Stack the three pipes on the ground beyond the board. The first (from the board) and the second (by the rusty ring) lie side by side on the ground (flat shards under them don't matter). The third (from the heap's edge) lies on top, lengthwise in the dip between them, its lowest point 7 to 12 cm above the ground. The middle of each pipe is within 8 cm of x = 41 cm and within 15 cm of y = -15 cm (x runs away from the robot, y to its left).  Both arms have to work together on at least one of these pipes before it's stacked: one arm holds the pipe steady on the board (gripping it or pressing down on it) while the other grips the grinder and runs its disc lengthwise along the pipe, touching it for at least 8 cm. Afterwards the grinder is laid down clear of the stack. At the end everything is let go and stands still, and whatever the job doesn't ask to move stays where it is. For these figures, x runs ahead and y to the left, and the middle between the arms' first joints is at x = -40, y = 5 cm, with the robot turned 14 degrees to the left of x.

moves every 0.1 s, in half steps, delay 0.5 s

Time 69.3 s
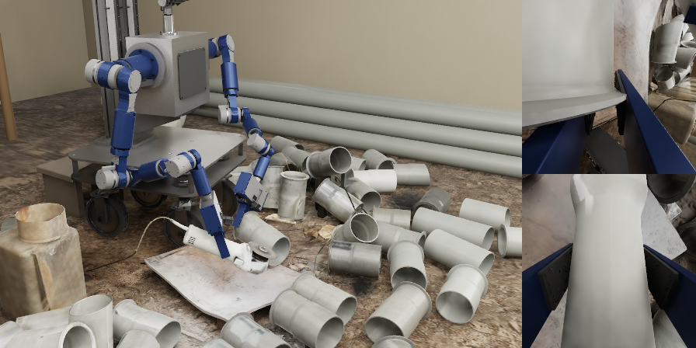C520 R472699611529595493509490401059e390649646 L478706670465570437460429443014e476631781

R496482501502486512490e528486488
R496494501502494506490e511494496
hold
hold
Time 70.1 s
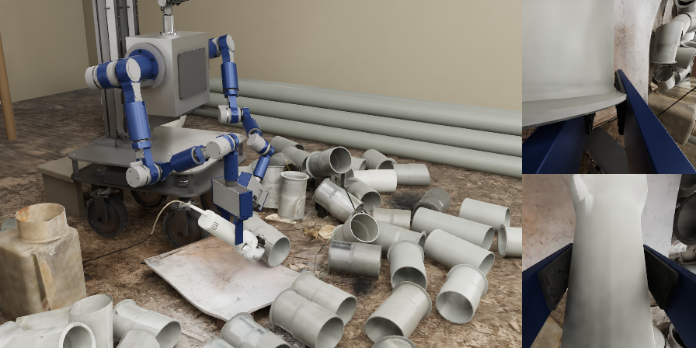C520 R478689615500600501561501421059e416641634 L478706670465570437460429443014e476631781

hold
R501504504
R504506505
R504506505
R504506505
R503504503
R501502504
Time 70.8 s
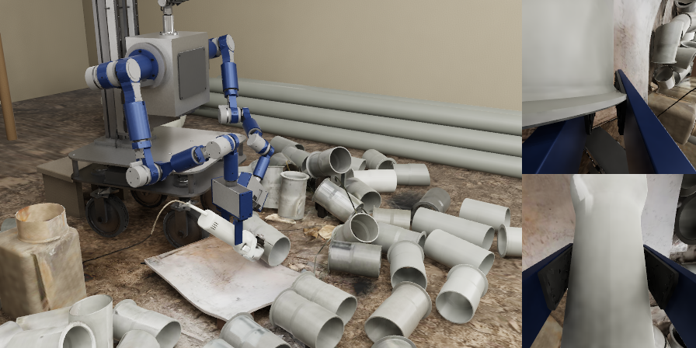C520 R477689615499600501562501421059e416641634 L478706670465570437460429443014e476631781

R504504505
R505506507
R504506505
R503504503
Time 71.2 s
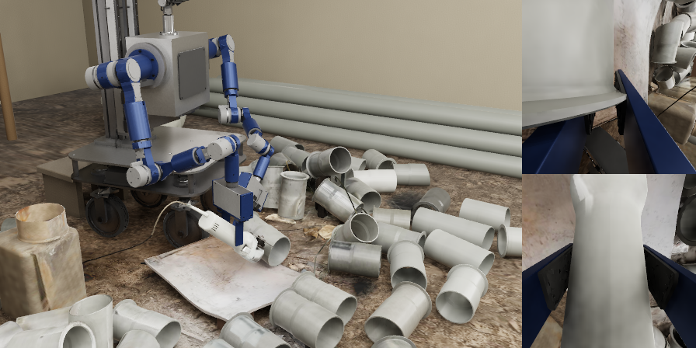C520 R478691616499600501562501421059e416641634 L478706670465570437460429443014e476631781

R503504503
R504506505
R505506507
R505506507
